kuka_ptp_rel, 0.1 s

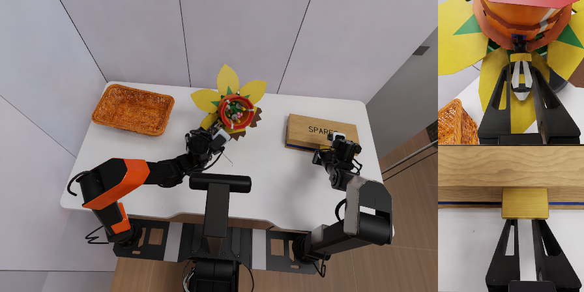R joints -11 89 -32 -16 4 -1, 339 -383 48, 72 -8 -69, -12 -99 -1, 13. L joints -58 99 -50 -40 40 28, 332 29 190, 93 -29 -21, -35 -76 -55, 18. Camera -106 -4 889, 46 2 -89, 8 -100 1

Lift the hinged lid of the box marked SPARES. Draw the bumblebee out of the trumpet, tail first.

R: PTP_REL {A1 0.07, A2 1.11, A3 -6.90, A4 6.48, A5 -0.08, A6 -0.02}
R: GRIP(12.3)
L: PTP_REL {A1 -0.18, A2 -0.61, A3 1.39, A4 -0.92, A5 0.16, A6 0.05}
L: GRIP(4.0)
